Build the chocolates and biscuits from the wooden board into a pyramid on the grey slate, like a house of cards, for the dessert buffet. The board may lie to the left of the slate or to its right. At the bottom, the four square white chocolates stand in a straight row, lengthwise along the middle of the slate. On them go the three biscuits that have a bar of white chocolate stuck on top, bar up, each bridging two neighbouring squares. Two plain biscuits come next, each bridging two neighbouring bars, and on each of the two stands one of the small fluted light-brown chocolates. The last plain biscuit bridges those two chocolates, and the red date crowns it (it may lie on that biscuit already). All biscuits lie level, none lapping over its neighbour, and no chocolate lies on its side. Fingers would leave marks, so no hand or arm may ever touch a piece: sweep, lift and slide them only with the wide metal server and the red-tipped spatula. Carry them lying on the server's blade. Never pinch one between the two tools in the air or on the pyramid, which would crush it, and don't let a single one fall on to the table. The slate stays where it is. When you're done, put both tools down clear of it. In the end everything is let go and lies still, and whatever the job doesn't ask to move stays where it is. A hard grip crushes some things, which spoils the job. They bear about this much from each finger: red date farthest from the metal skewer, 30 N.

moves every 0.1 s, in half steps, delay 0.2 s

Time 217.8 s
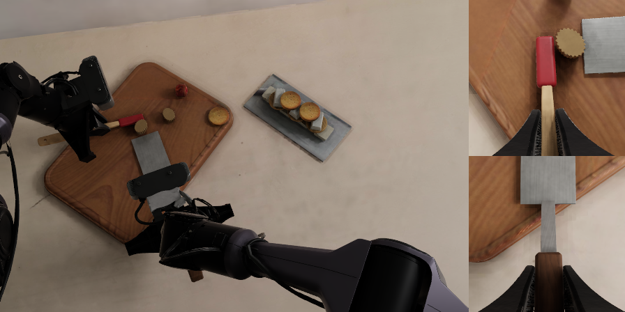C566 R476731318486592536594500535020 L442734363543588519535503407010

L496502499
L496502499
L498496500
L500488500502500502490
L503490494
L506490489
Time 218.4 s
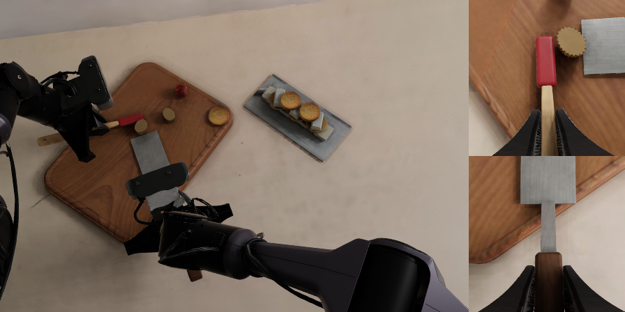C566 R476731318486592536594500535020 L442734363543588520536503407010

L506490487
L508492485
L508490485
L510492485
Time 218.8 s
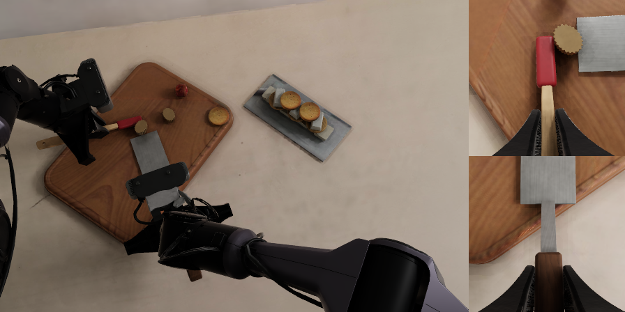C566 R476731318486592536594500535020 L442734362542589520537503407010

L510492485502504500490
L512492485
L514490484
L514490484
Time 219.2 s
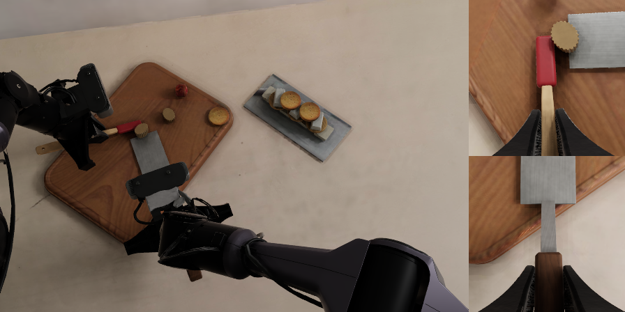C566 R476731318486592536594500535020 L442734359542589520537504407010

L514490488
L515490492
R502498498 L510490501
L507488507
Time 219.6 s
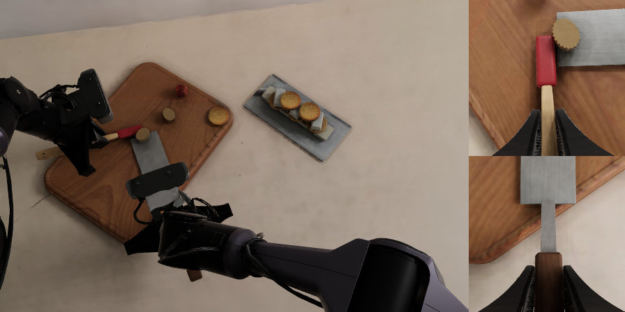C566 R476731318486592536594500535020 L442734357542589520537504407010

R502492500 L507480511
R502486500 L504474515
R502482500 L505472509
R500478500 L504470503
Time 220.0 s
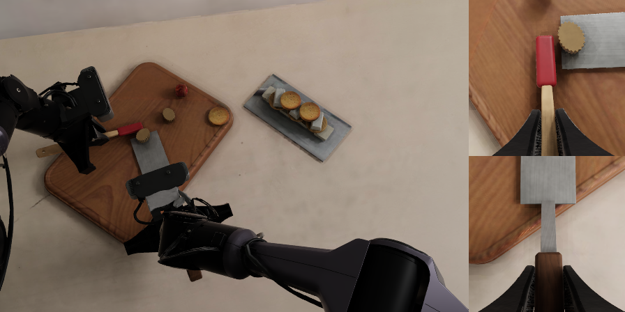C566 R476731318486592536594500535020 L442733359542588521537505407010

R500480500 L504478499
R500482500 L504484499
R500482502 L504486501
R498482502 L504486501
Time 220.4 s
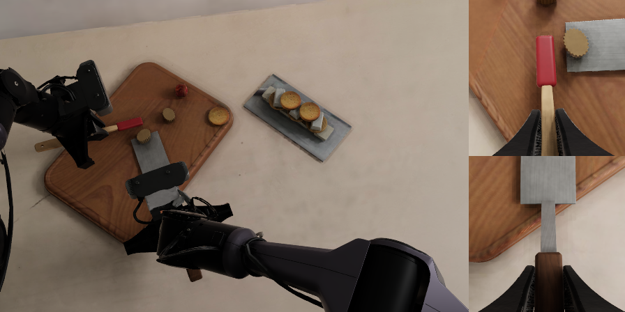C566 R476730318487593535594500535020 L443731359542588521536505407010

R498482502 L504486501
R498484502 L504490501
R496488503 L504490501
R496492503 L504492501
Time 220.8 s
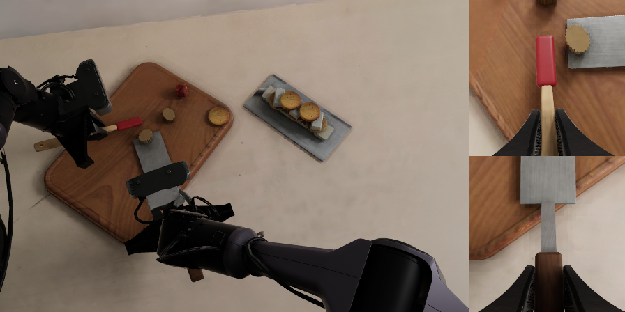C566 R477729317488593535594499535020 L442730359542588520536504407010

R498498502 L504494501
R498498502
hold
hold
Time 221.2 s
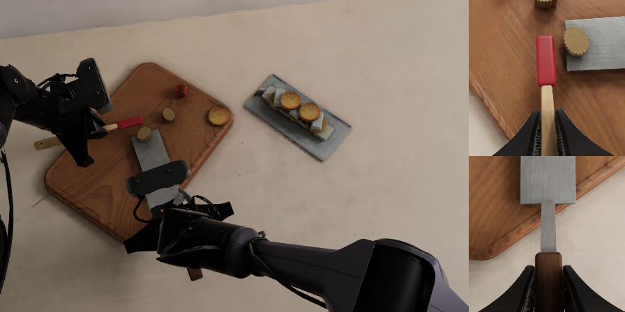C566 R477728318487593535594500535020 L443729360542588521535505407010

hold
R502488502 L502482498
R506478503 L506462499
R526460505500496500490 L523432497500496498490
R543446508498494498490 L537412495500494498490
R567456511499490496490 L555422493500490498490
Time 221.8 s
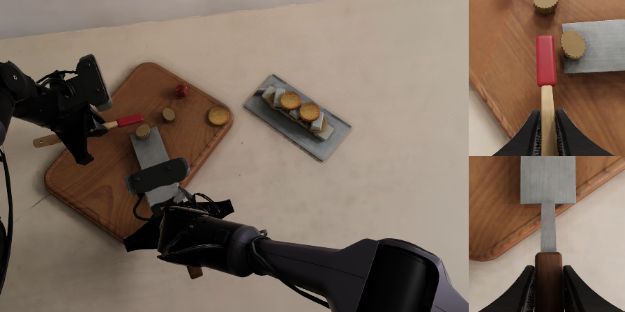C566 R477725318485592536593501536020 L444724360542588521536505407010

R583472513497488494490 L566440491498488498490
R579488511497488494490 L562462492498488498490
R575498512496488497490 L563484494498486498490
R575504514498486500490 L567496497498484498490
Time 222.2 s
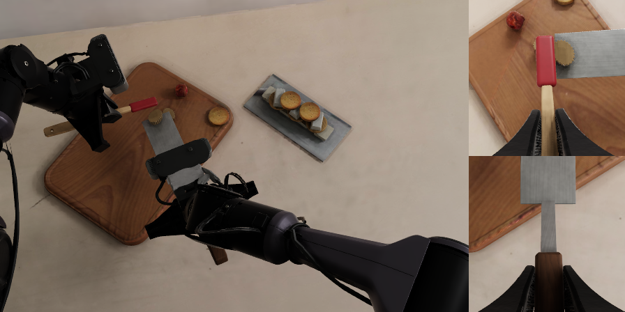C566 R489717321485593535591500541020 L454712358542588523541505409010

R580508517498484500490 L573502496500484498490
R555508511498488500490 L549506498500488498490
R555508511500488500490 L548508500500488498490
R561506512500486500490 L556506501500486498490
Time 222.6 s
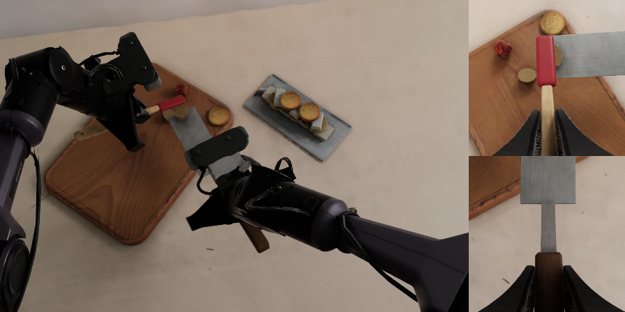C566 R501716325483593532588500547020 L466710357541588525546503411010

R576506518498484500490 L566506501502482498490
R555506511498488500490 L553506499502488500490
R555506513498488500490 L552508501502488498490
R563506514498488500490 L556506501502486498490
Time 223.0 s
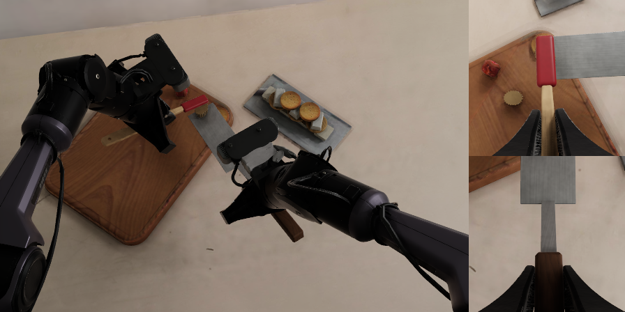C566 R511716327481593531585500553020 L475711356540588527552503414010

R576506520500484500490 L568506503502482498490
R553508511500488500490 L552506503500488498490
R553508513500488500490 L554506505502488498490
R560506516498488500490 L560510506502486498490
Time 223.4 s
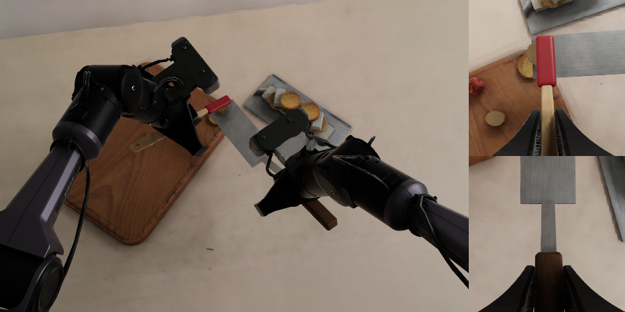C566 R523716331479593529581500559020 L486710355538587530558503418010

R576506520498486500490 L572512508502482498490
R553506513498490500490 L556512505502488498490
R553508509496488499490 L556510507502488498490
R563508510496488499490 L559510508502486498490
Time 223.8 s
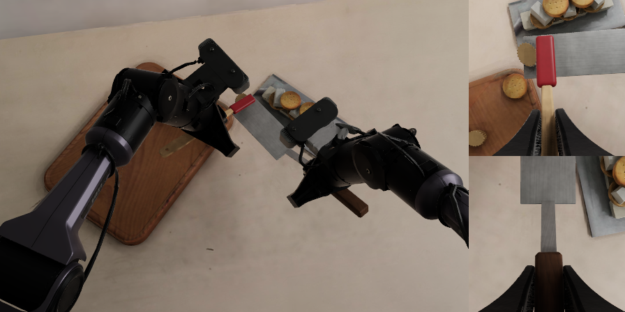C566 R534715335477593529577499564020 L496710354537587533563503422010

R577508514496484497490 L574510508502484498490
R554508505496488499490 L554510505502488498490
R552508507494488499490 L556512501500488498490
R559508512494488499490 L560512502500486500490
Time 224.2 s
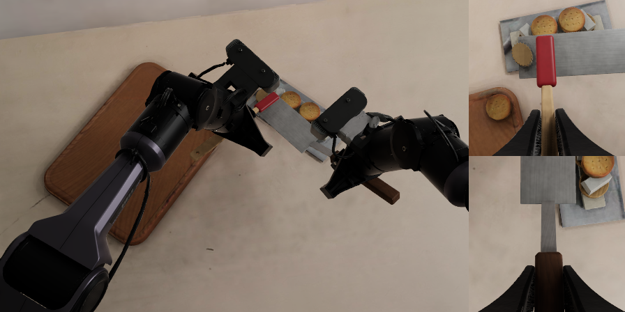C566 R545715339476593527572498569020 L507710354535586537568503427010

R572506520496486499490 L572510504500484500490
R572510522496486499490 L577524498500486500490
R564512519496486501490 L569534499500488500490
R549512515494488501490 L552538501500488500490
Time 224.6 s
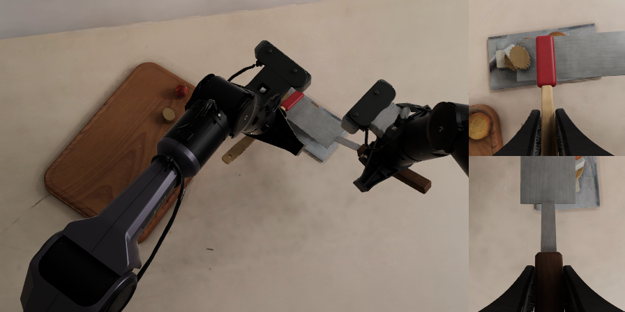C566 R556715342476594525568498574020 L518710354533586540573504432010

R526514505494492501490 L530544504500492500490
R508516499494496501490 L511546506
R499516496496498503490 L505542509
R497516496496500503490 L503540508
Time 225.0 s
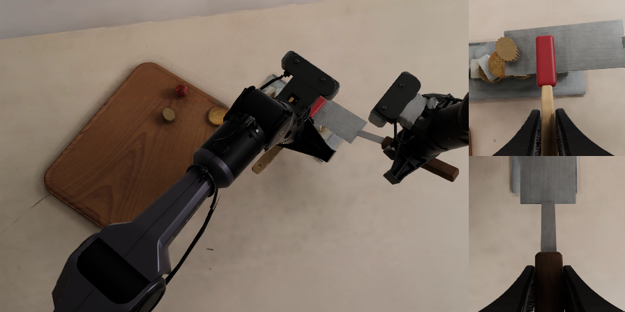C566 R563715344475594524564497577020 L525715353531586540576503435010

R495514495496500503490 L501534508
R497518496494500503490 L499530508
R500524498494502503490 L497528510
R502528498496502503490 L494530511
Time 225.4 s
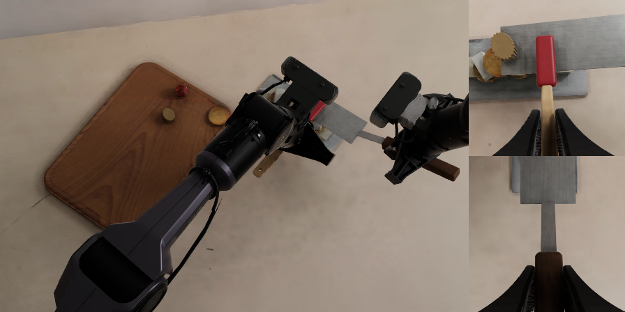C566 R563716345475594523563498578020 L525719353531586541577503436010

R500524498 L494528511
R500524498 L492528513
R500526498 L490528515
R501524496 L490526513
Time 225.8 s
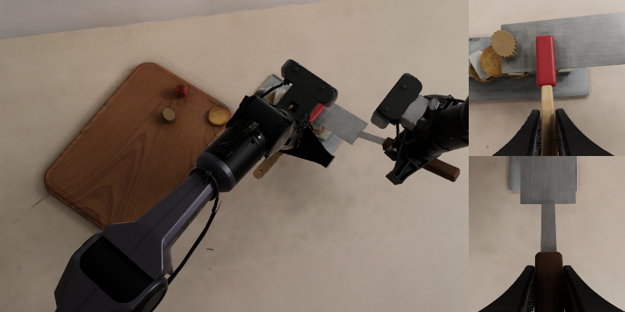C566 R564717345474594523563498578020 L525720353531586541576503436010

R499520494 L492522511
R497518494 L492520511
R497516494 L492518511
R497516494 L492518511
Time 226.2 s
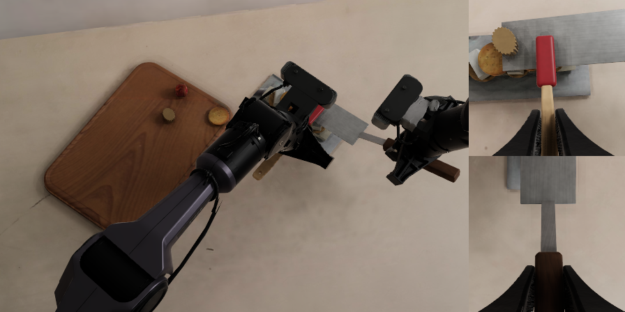C566 R564718345474594523563498578020 L525721353531586541576503436010

R497516494 L492518511
R497512496 L493514507
R498508498 L497508504
hold
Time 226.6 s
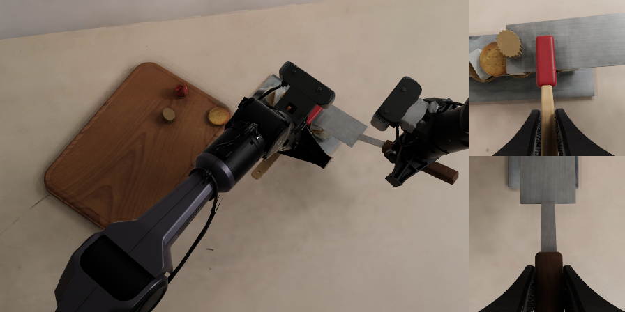C566 R564720345473594522563500577020 L524723355531586541576503436010

hold
hold
hold
L500502502
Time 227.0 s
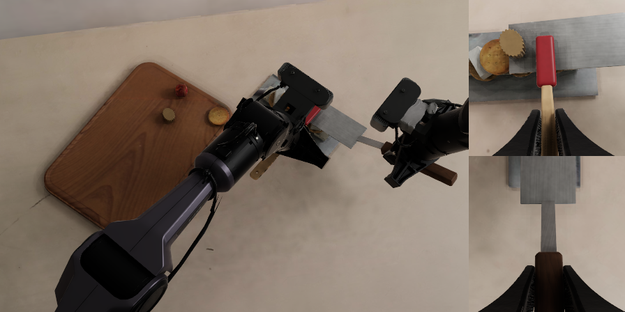C566 R564720345473594522564500577020 L524724355531586541576503436010

R500504500 L499506504
R500506498 L497512506500498500490
R502508498 L495516507
R502508500 L495516505
R502506500 L496514503
L498508502
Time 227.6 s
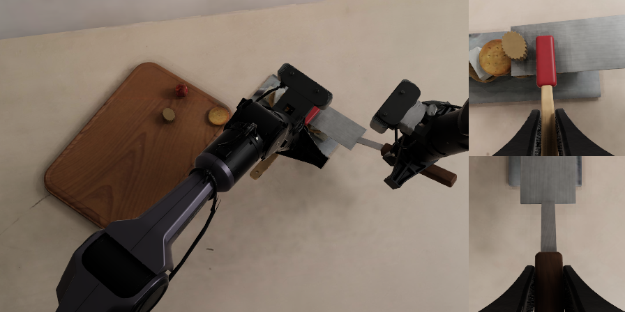C566 R564722344473594522564500577020 L524726356531586541577503436010

L498506500
L498504500
hold
hold
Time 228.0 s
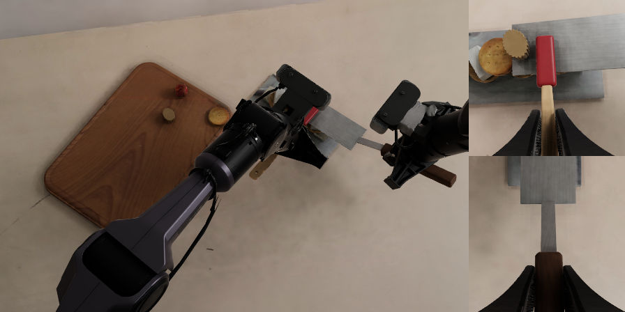C566 R564722345473594522564500577020 L524727356531586542577503436010

hold
L498502502
L496502501
L493502505
L489498507500498502490
L489498509
L487498508498496500490
L487496508
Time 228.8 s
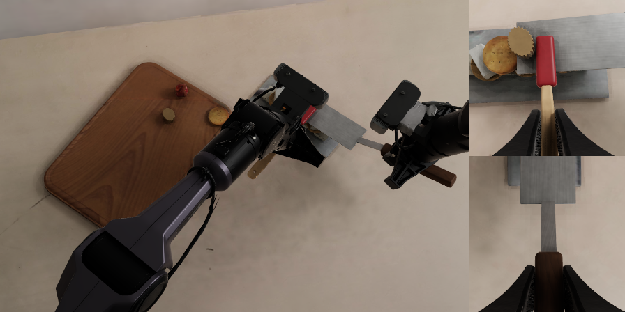C566 R564722345473594522564500577020 L523727357531586542577503437010

L487496508
L489496507500498502490
L491496505
L496494501
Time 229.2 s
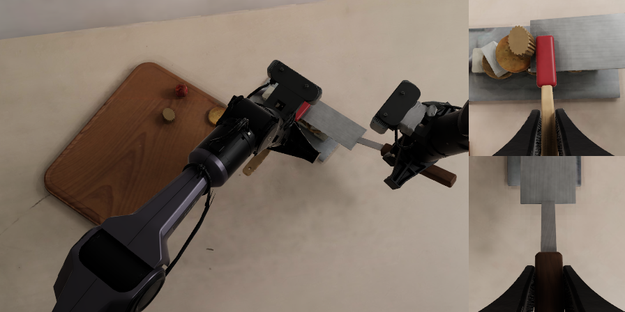C566 R564722345473594522564500577020 L520727358529586542578503438010

L498496502
L498496500
L500494500
R500492502 L504494497
R499482504502500498490 L509492491
R499480504 L511484489
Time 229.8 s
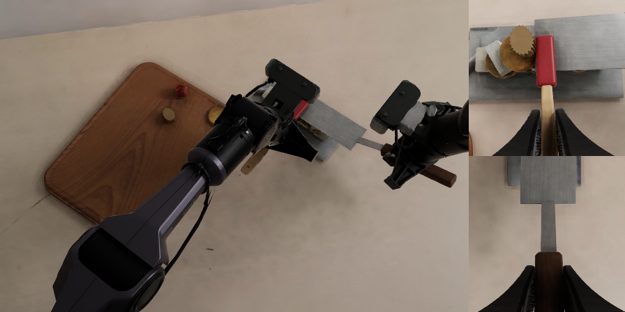C566 R564722345473594522564500577020 L520727359529586542579503438010

R499478504 L511480491500502500490
R497476506 L513474490
R497476506 L513478490
R498476502 L513476490
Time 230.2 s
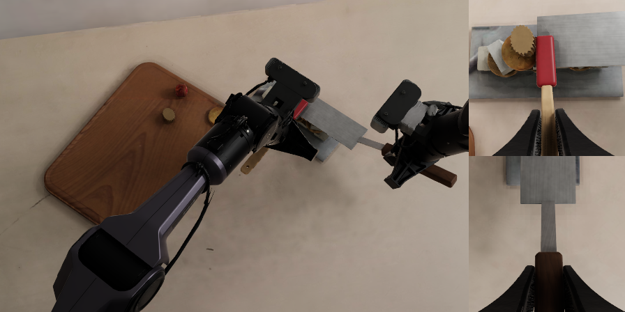C566 R565721345474594522564500577020 L520726358529586542579504438010

R500474500 L511472491
R500474498 L511468493
R500476498 L509472493
R500480500 L509476493
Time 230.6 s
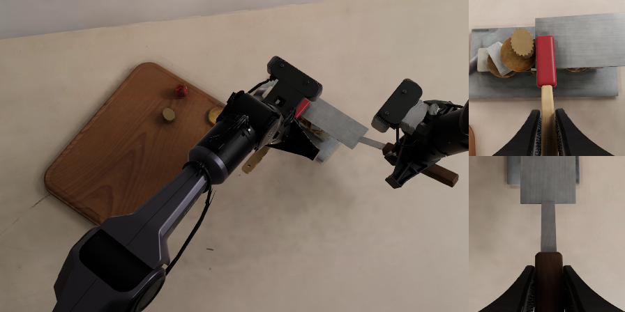C566 R565720344474594522564500577020 L520724358528587541579504438010

R500482500 L509482493
R500484502 L511480493
R500484502 L511480493
R500484502 L511480493
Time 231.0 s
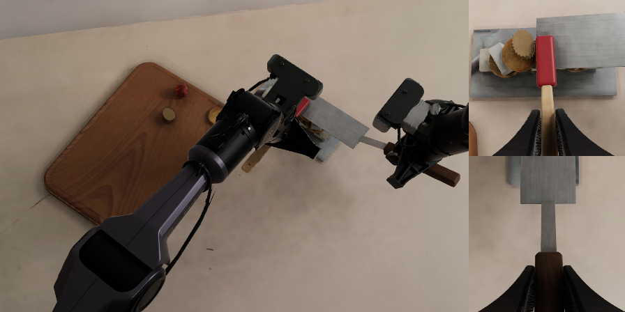C566 R565719344474594522564500577020 L520724358528587541579504438010

R500486502 L509484495
R499490504 L506488497
R499494504 L502494498
R499498504
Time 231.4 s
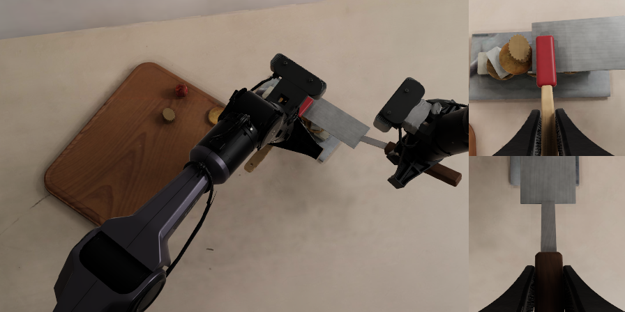C566 R565718344474594523564499577020 L521721357529586542578504438010

hold
hold
hold
hold
